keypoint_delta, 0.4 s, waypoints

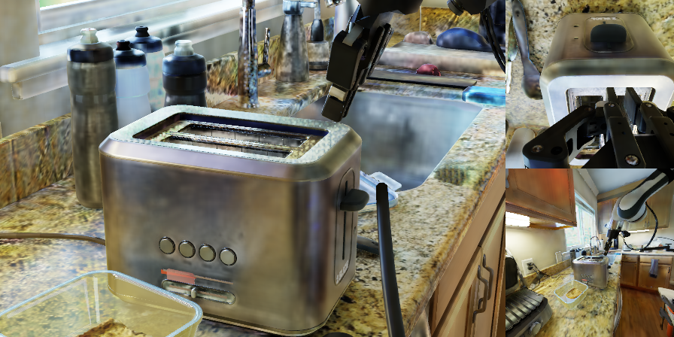R 87 205 781, -31 94 12, -41 -2 -91, 16. Camera 444, 0 33 94, 100 0 0

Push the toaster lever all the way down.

R544574483484492512482493503
